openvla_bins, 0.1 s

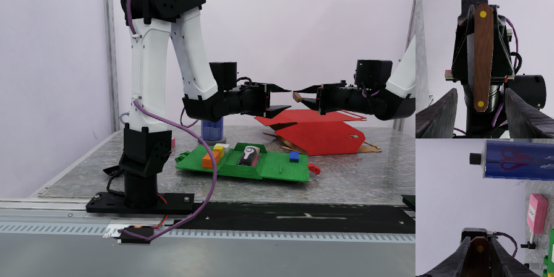R 257 -122 875, -54 -23 81, 0 96 27, 14. L 201 -104 822, 83 -16 54, -2 -97 -26, 36. Camera 300, 0 -96 -26

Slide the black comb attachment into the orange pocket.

128 128 128 128 128 128 0 122 130 126 128 128 131 105
